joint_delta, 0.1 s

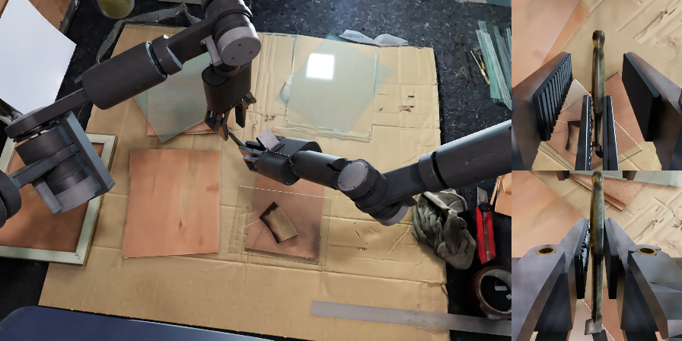R joints -4 82 132 98 1 -33 -69, 506 33 123, 45 54 -71, 76 -64 0, 10. L joints -147 -105 148 -67 -41 108 -114, 537 70 147, 0 0 -100, 77 -64 0, 37. Camera 49 -49 975, 43 6 -90, 14 -99 0

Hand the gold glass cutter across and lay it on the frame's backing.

R500500500500500500500490 L504496503503503497497499
